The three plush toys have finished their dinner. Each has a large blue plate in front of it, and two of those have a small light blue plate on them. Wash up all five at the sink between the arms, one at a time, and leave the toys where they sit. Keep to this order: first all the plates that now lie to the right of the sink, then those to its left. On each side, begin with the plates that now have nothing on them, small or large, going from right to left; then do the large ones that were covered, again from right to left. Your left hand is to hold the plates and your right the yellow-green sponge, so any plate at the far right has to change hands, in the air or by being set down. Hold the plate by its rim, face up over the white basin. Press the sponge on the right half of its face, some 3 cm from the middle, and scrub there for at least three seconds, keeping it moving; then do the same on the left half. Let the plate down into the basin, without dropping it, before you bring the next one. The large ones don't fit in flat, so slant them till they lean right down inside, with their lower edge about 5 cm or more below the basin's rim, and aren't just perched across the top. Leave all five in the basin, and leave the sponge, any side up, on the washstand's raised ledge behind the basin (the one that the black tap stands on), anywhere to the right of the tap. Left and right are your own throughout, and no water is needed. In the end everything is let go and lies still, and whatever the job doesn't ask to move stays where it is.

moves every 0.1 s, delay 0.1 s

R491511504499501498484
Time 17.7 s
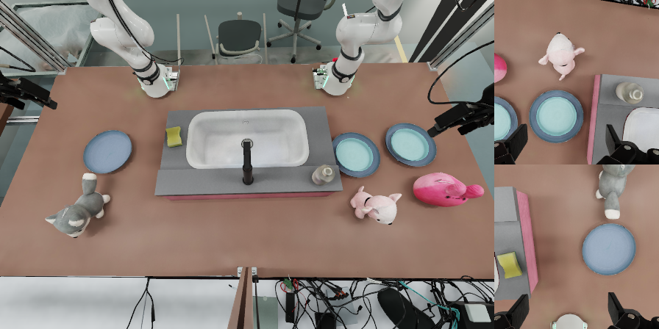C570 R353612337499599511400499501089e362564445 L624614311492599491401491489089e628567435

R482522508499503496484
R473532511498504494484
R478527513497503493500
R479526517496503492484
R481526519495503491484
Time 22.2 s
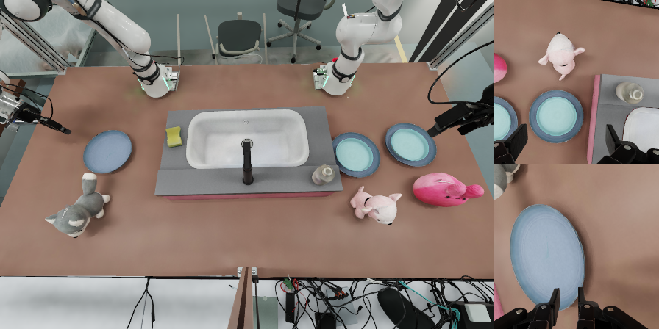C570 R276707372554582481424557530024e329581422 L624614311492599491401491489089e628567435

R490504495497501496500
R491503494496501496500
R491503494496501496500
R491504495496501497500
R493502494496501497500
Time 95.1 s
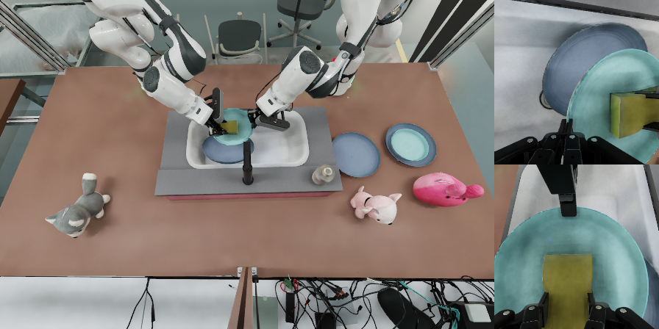C570 R475681360548587507504506400044e379568437 L503681361457591500409457500003e608569433

R497496485 L501500496
R504497483 L500500498
R511498493
R516499502 L500502502
R514499514 L499502503
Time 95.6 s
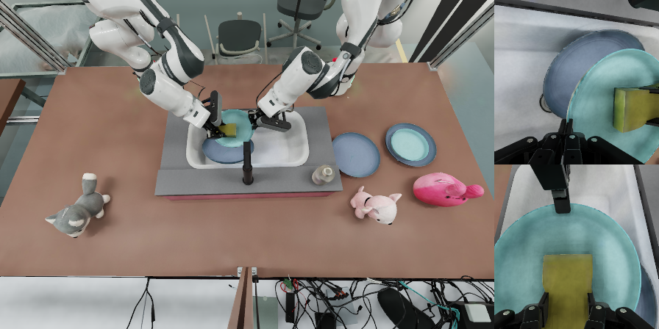C570 R475680356549587506503505400044e379568436 L504680359457590498410457499004e609569433

R512499525 L498502504
R506498529501500498490 L498501503
R499498530 L498501502
R492496520
R487495511 L500499498
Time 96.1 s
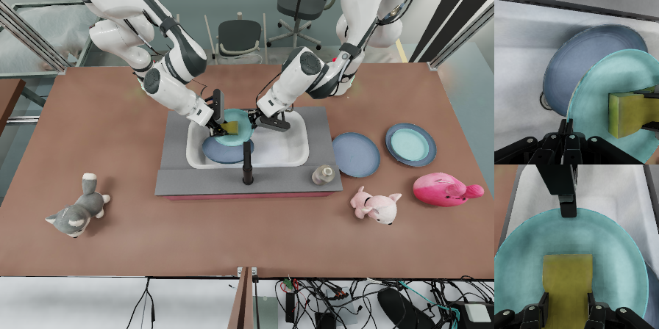C570 R476681360549587508504506400044e379568436 L503681360457590500410457500004e608569433

R489495499 L501498496
R491495488500501497490 L501499496
R498495484500500497490 L502499496
R505496483500500497490 L502499498
R521498490501500497490
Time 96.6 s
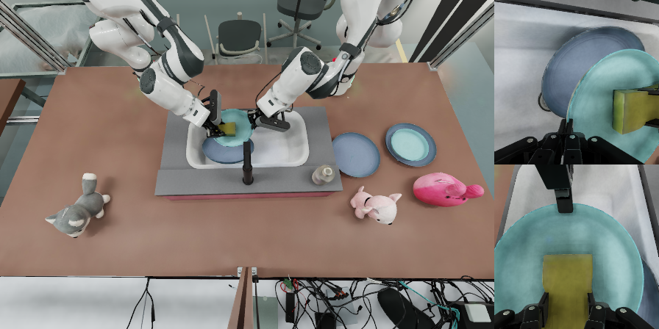C570 R474680357549587506503505400044e379568436 L503680359457590499410457500004e608570433

R534500496 L501502502
R546500499 L500502504
R555500502 L499501505
R551499505 L499501504
R542499507 L498500504
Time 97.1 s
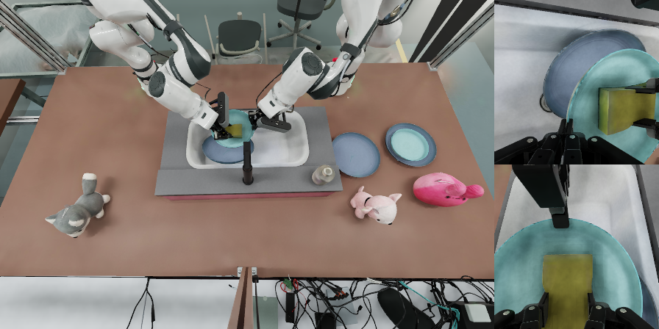C570 R484681356549587507504505400044e382570432 L504680359457590499410457499004e608570433

R528499516 L498500502
R518498524 L498499501
R508497527
R500498528 L499499499
R493497520 L500498497
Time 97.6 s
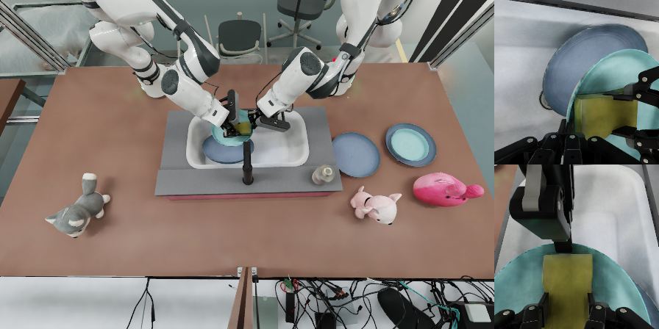C570 R489682359550586507505505400044e384571430 L503681361457590500410457500004e608570433

R488497513 L500497496
R489497501 L501497494
R491497490 L502498494
R496498487 L503499495
R502499485 L503500497
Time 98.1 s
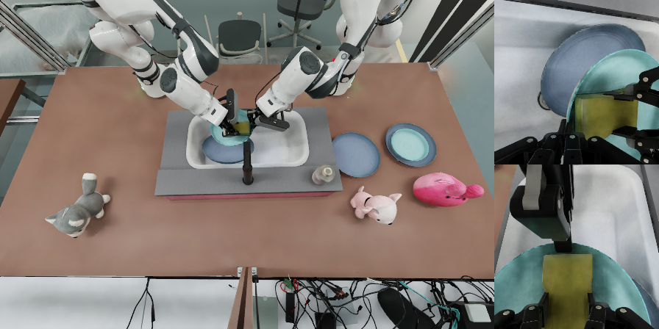C570 R488681357550586506504504400044e384571431 L503680360457590499410457500004e608570433

R509500494 L503501500
R514501503 L502502502
R513501515 L501502504
R511501527 L500502505
R506501530501500498490 L499501504
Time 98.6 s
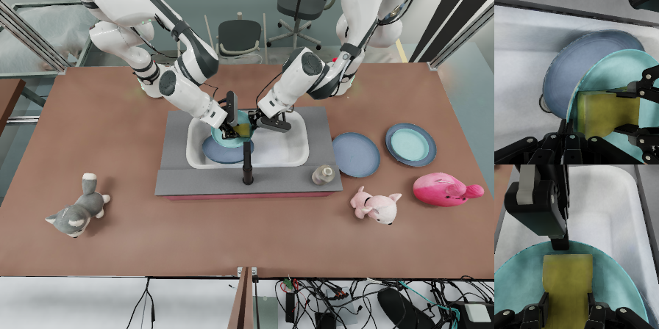C570 R489681356550586506504505400044e384572430 L503680359457590499410457499004e608570433

R499500532 L499501503
R492499523
R487497514 L499498498
R488497502 L500497495
R490497491 L501498494
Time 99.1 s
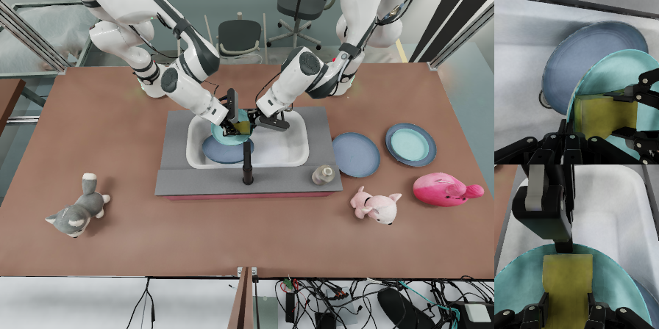C570 R489681359550586506504505400044e384571431 L503681361457590500410457500004e608570433

R496498487 L502498495
R502499485 L502499497
R508500494
R514501503 L501502502
R512502515 L500502504
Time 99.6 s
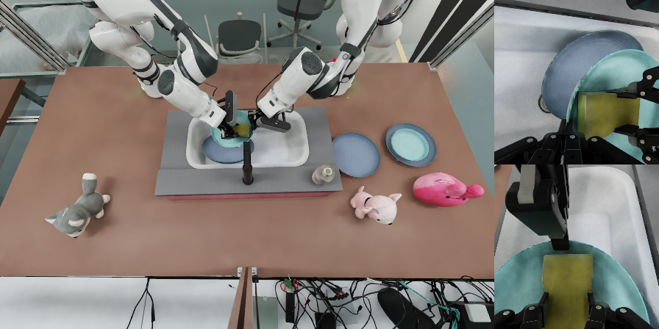C570 R489680356551586505503505400044e384571430 L503680358457590498410457499004e608570433

R511501526 L499502505
R505501530 L499501505
R498500531 L499501503
R492499522
R487498514 L499498498
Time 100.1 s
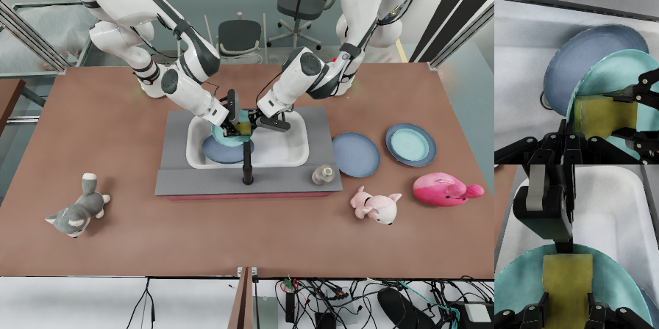C570 R489681359551586506504505400044e384571430 L503681360457590500410457500004e608570433

R488498502 L500498496
R490498491 L501498495
R495499487 L501499496
R501499485 L502500498
R498477495502499498490
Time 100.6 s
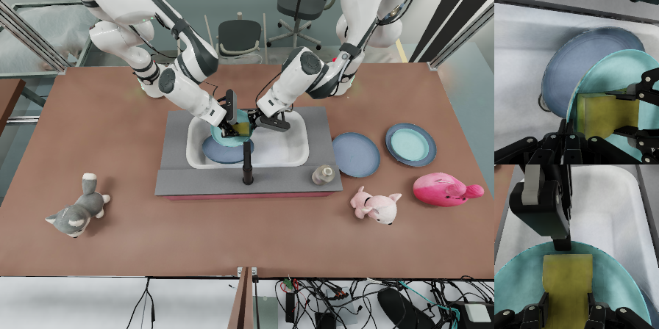C570 R488680357551586505503505400043e383571431 L503680359457590499410457500004e608570433

R494455505502499498490 L501501503
R494456507 L501502504
R494462508 L501504505
R496473508 L501504505
R498483508 L501505505
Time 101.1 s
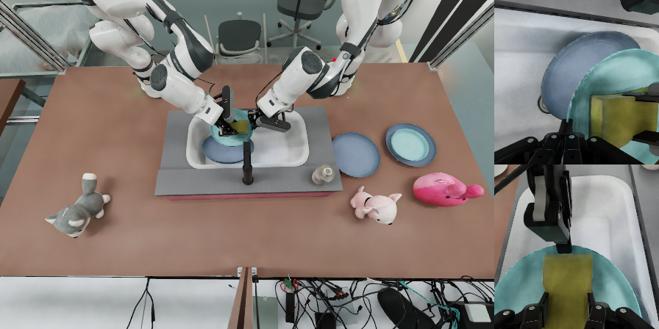C570 R487672356552585507504505400043e382570433 L503679358456590498410456500003e608569433

R498488508 L501505505
R498489508 L501504504
R498489507 L501504503
R499490506 L501503502
R499494506 L501502501
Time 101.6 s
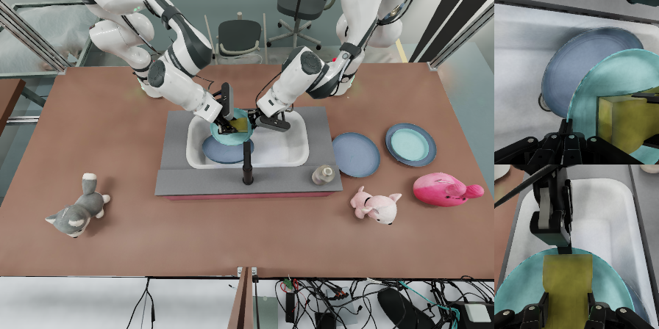C570 R486670357552585507504506400044e381569435 L503680359457590499410457500003e608569433

R500498504
R501501503
R502501501
R502501499
R502500498
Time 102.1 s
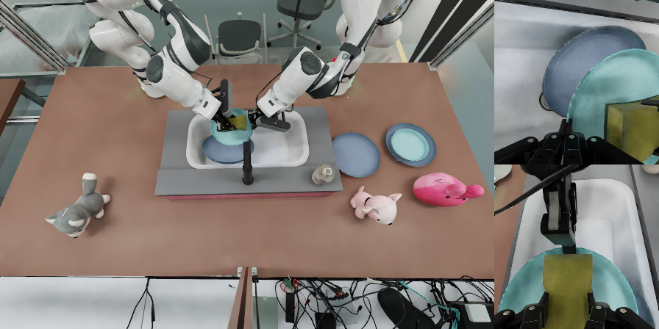C570 R486669358552585507503507400044e380568437 L503680360457590499410457500003e608569433

R502500498
R502500498
R502500498
R502500498
R502500498
R502500498
R491490500500499501490 L515503499500500496498
R480480501500499502490 L530506499500500492498
R470470504501499504490 L544509499501500488498
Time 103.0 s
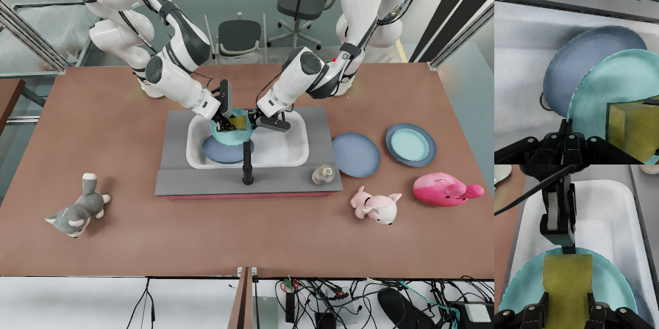C570 R485668358552585507503507400044e379568438 L505682360459591499409459500003e609569433

R470471505501499504490 L542506500501500489498
R472475505501499505490 L545504500500500488498
R475482506501499505490 L549503501500500487498
R477488506501499505490 L554504502500500485498
R479494504501500505490 L545502501500500488498
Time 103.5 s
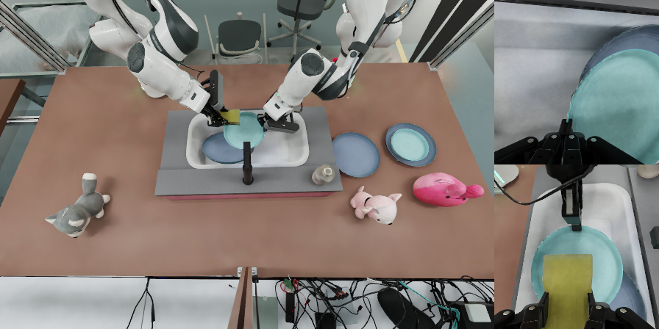C570 R479659359551585509504508400044e377566443 L518685359472596500404472500003e610568435

R483498503500500505490 L545503501500500488498
R485500503500500505490 L548504501500500488498
R487502503500500505490 L553506502500500486498
R487502503500500505490 L544504501500500489498
R487502502500500505490 L544505501500500488498
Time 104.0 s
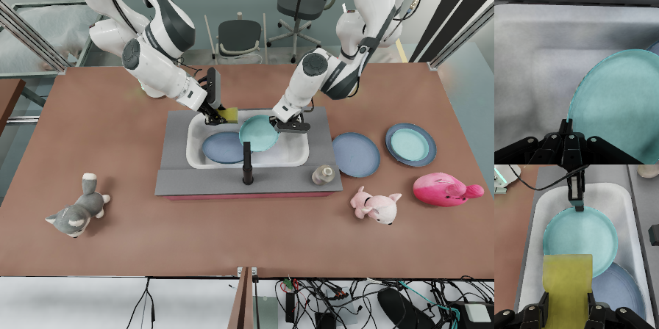C570 R477657359551585509504508400044e376565445 L535688359489599500401489500003e613567437

R487502502500500505490 L546506502500500488498
R489501502500501504490 L548508502500500487498
R492500502500501503490 L542517501500500489498
R496500502 L535525501500500491498
L520532501500500496498
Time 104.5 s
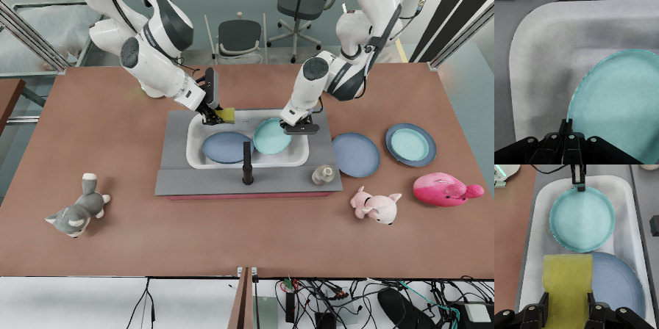C570 R474658359548587509504509400044e376565446 L549693359503600500400503499003e614567437

L507536499
R502501500 L499534496500501502498
R502501500 L493531493500501503498
R502500500 L491526492500501504498
R502500499 L492522492500501504498
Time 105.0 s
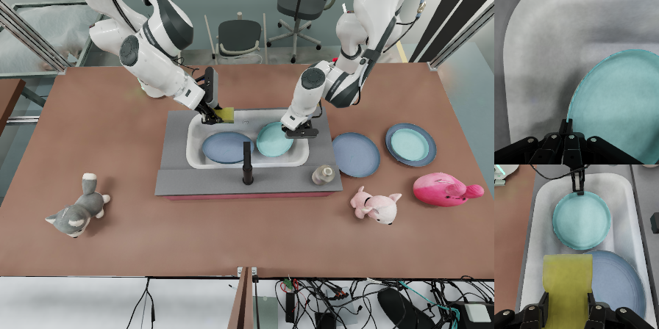C570 R474658360547588509504509400044e375565446 L550704360503600500400503499003e612568433

R502500499 L493518492500501503498
R502500499 L495513493
R502500499 L496512493500501502498
R502500498 L495511493500501502498
R501500498 L494512493499501503498
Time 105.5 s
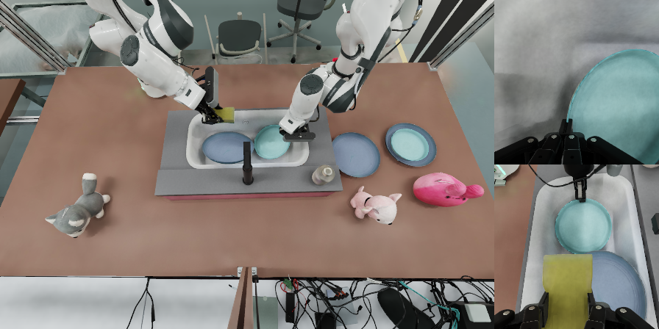C570 R474658360547588509504509400044e375565446 L548708359500600500400500499003e611570430

R501500498 L494513493500501503498
R502500498 L494512494
R502500499 L496510495
R502500499 L497507494
R502500499 L498505494
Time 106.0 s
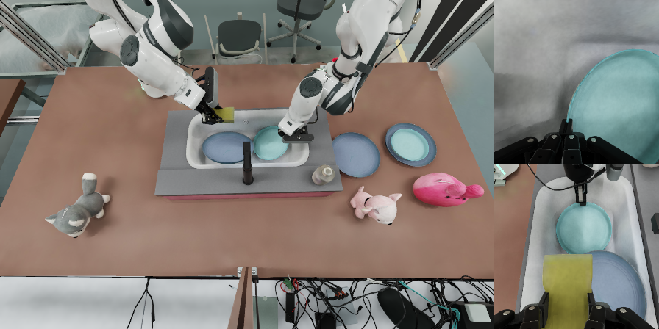C570 R474658360547588509504509400044e375565446 L547710359498600500400498499003e610571428

R502500498 L498504494
R502500498 L498504494
R502500498 L498504494
R502500498 L498504494
R501501498 L499503495
R501501499 L499502495
R501501499 L499501497
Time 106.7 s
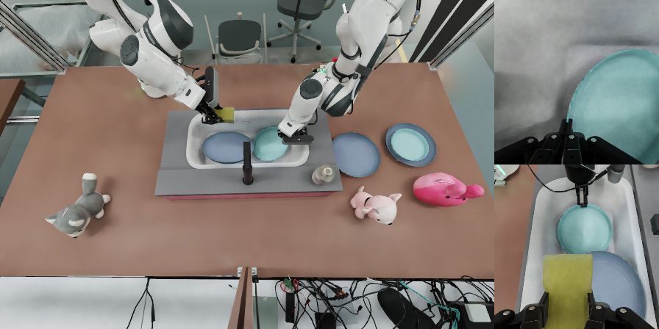C570 R474658360547588509504509400044e375565446 L546711358498600500400498499003e610571426

hold
hold
hold
hold
hold
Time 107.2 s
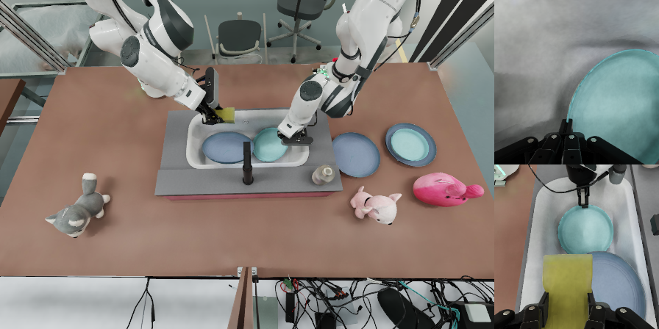C570 R474658360547588510504509400044e376565446 L546712357497600500400497500003e610572426

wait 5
L501499501499500500519
L501499501499500500519
L501499501499500500519
L501499501500500500505
L501499501
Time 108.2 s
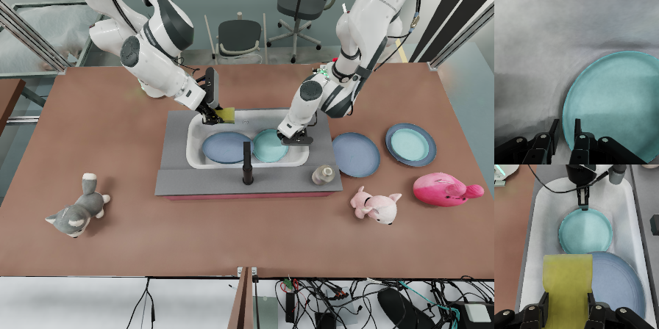C570 R474658359547588509504509400044e376565446 L546712357497600500400497500021e610571427

L501499501
L501499501
L501499501
L501499501
L501499501
L501499501
L504475502
L507452502500499500500
L522436504500498501500
L534428507500496503500
L544446510500496504500
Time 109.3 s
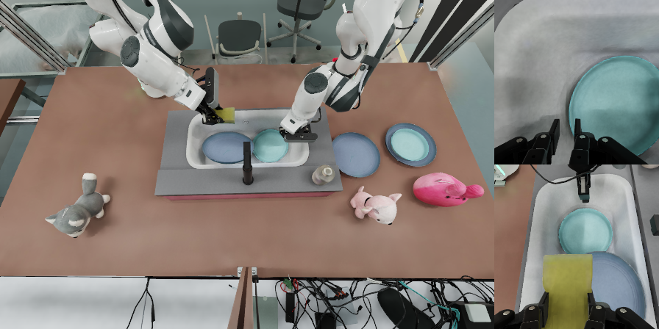C570 R474658360547588509504509400044e376565446 L549698355497600499400497500021e614568435

L551467513501495504500
L552486515502495504500
L550499515502496504500
L547504513502496504500
L545505511501496504500
